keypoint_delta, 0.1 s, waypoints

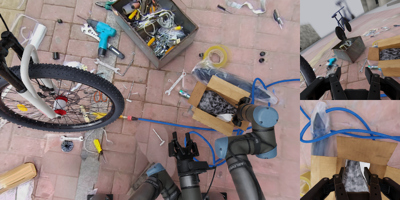R 430 1055 81, 6 99 12, -33 14 -94, 54. L 135 930 -30, -9 30 95, 88 47 -7, 65. Camera 1199, 0 99 13, 100 0 0

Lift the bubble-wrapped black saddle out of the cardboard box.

R501517502502500504500501496 L500500500500500500500500500
